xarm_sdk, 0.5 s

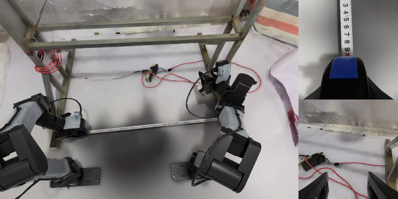R 367 -320 199, 91 34 -22, 34 -94 -2, 50. L 181 245 58, -3 -48 -88, -100 -4 5, 33. Camera -86 -48 826, 47 -3 -88, -6 -100 0
right.set_servo_cartesian([367.1, -319.7, 199.3, -175.8, -77.2, 16.0])
right.set_gripper_position(434)
left.set_servo_cartesian([180.6, 245.1, 58.1, 176.6, -28.3, -86.4])
left.set_gripper_position(289)

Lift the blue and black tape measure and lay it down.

right.set_servo_cartesian([367.2, -319.9, 199.4, -175.8, -77.1, 15.9])
right.set_gripper_position(431)
left.set_servo_cartesian([189.0, 244.6, 71.2, 179.4, -29.0, -87.2])
left.set_gripper_position(188)
